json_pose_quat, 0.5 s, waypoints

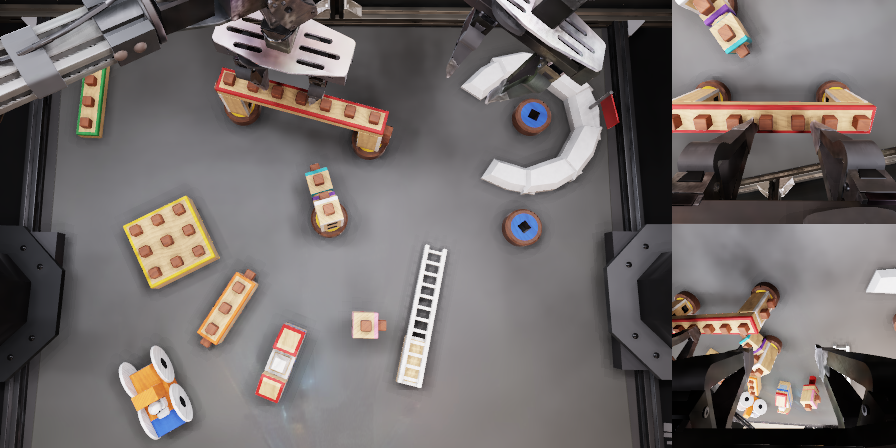R 238 -152 190, -15 36 -92, -47 -85 -26, 50. L 262 58 115, 0 0 -100, 27 96 0, 53. Camera 3 0 712, 14 0 -99, 0 -100 0
{"right": {"position": [0.238, -0.152, 0.190], "rotation": [0.163, -0.954, 0.224, 0.119], "gripper": 0.050}, "left": {"position": [0.262, 0.058, 0.115], "rotation": [0.001, 0.135, 0.991, -0.002], "gripper": 0.053}}

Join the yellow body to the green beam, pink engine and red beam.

{"right": {"rotation": [0.165, -0.953, 0.225, 0.118], "gripper": 0.051}, "left": {"position": [0.232, 0.077, 0.153], "rotation": [-0.017, 0.206, 0.978, 0.016], "gripper": 0.054}}
